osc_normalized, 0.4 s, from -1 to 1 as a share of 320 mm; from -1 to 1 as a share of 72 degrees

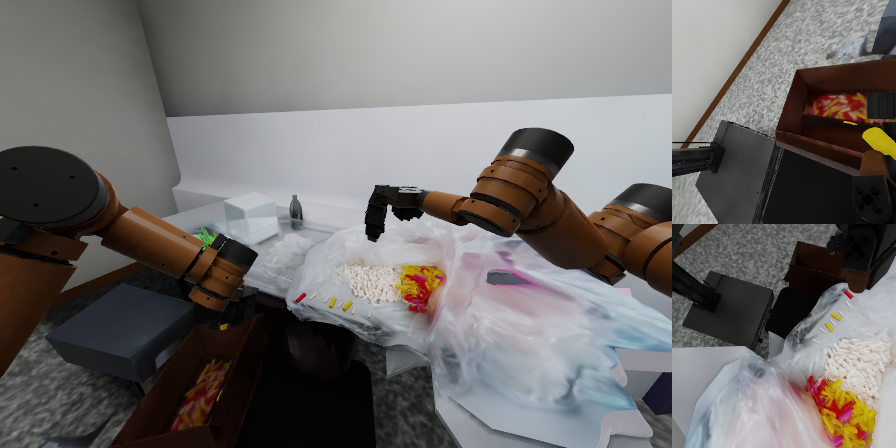R 655 -102 308, -6 32 -95, -91 38 18, 73, tips -94 -69 153, -121 -146 155, -95 -163 153, -37 -90 42, -19 -109 34. L 627 357 -7, -44 3 -90, 50 84 -22, 12, tips -96 82 141, -85 100 143, -54 105 135, -37 90 42, -19 109 34. Base. Camera 84 -3 570, 93 2 -38, 2 -100 0

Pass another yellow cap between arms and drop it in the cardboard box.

[0.000, 0.000, 0.000, 0.000, 0.000, 0.000, 0.03, 0.000, 0.000, 0.000, 0.000, 0.000, 0.000, 0.000, 0.000, 0.000, 0.000, 0.000, 0.000, 0.000, 0.000, 0.000, -0.001, 0.242, 0.044, 0.227, -0.001, -0.098, 0.85, 0.000, 0.000, 0.000, 0.000, 0.000, 0.000, 0.000, 0.000, 0.000, 0.000, 0.000, 0.000, 0.000, 0.000, 0.000, 0.000, 0.000, 0.001]
